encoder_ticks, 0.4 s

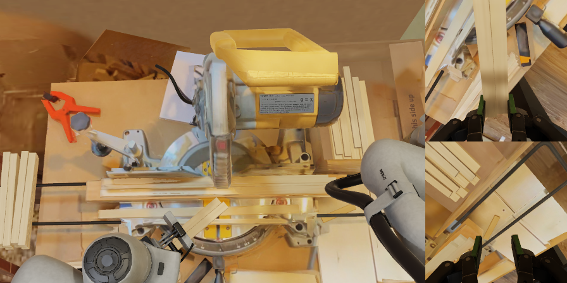R joints -16 -6 -1 -141 7 132 25, 438 -424 172, -2 10 -100, -70 -71 -5, 45. L joints -30 -31 -6 -164 -4 138 25, 285 98 182, 6 -4 -100, -82 -57 -3, 33. Camera 182 -33 1290, 31 -2 -95, -6 -100 0
1865,1984,2036,446,2124,3552,2330,45,1707,1699,1974,181,1997,3613,2328,33

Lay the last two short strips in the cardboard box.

1913,1715,2191,218,2195,3546,2794,65,1615,1911,1979,335,1977,3663,2554,0
